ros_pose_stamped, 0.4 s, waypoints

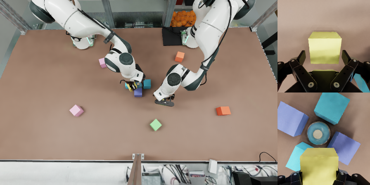R 481 -47 93, 0 -1 -100, 87 49 0, 58. L 565 195 42, -1 -1 -100, -21 -98 1, 88. Camera 830 28 935, -33 -2 -94, 0 100 -2
right_pose: {position: {x: 0.4813, y: -0.0469, z: 0.0925}, orientation: {x: 0.504, y: 0.864, z: -0.003, w: 0.002}}
right_gripper: {position: 0.0576}
left_pose: {position: {x: 0.5649, y: 0.1952, z: 0.0420}, orientation: {x: 0.995, y: -0.104, z: -0.007, w: 0.004}}
left_gripper: {position: 0.0884}

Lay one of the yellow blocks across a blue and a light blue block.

right_pose: {position: {x: 0.4847, y: -0.0431, z: 0.0924}, orientation: {x: 0.504, y: 0.864, z: -0.002, w: 0.001}}
right_gripper: {position: 0.0884}
left_pose: {position: {x: 0.5679, y: 0.1936, z: 0.0361}, orientation: {x: 0.995, y: -0.103, z: 0.001, w: 0.000}}
left_gripper: {position: 0.0463}
